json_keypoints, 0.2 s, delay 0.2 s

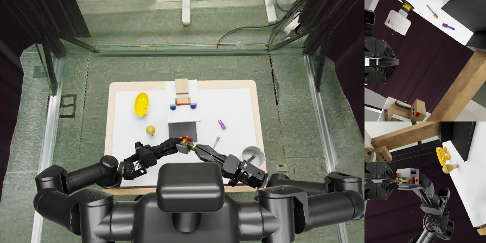R 274 -61 237, 53 85 -2, -81 51 27, 5. L 313 13 186, 33 -93 15, 46 30 84, 12. Camera 3 16 1334, 34 -1 -94, -2 -100 1
{"right": {"points": [210.3, -162.3, 239.0, 284.1, -67.0, 233.7, 263.9, -54.2, 240.4]}, "left": {"points": [273.4, 124.4, 168.5, 320.7, 17.4, 199.7, 305.9, 7.8, 172.7]}}

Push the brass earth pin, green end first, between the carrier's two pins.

{"right": {"points": [214.6, -155.8, 234.9, 286.4, -59.2, 230.5, 270.0, -48.9, 235.8]}, "left": {"points": [273.4, 124.4, 168.5, 317.9, 15.6, 194.5, 308.7, 9.6, 177.8]}}
